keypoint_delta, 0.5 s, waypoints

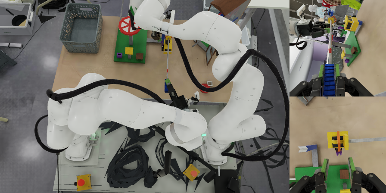R 96 954 734, 38 93 -4, -9 0 -100, 41. L 132 957 452, -31 5 95, 27 96 4, 21. Camera 1178, 1 93 37, 100 -1 0

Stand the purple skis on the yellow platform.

R506557494513493501517495510 L500500500494480499505521501
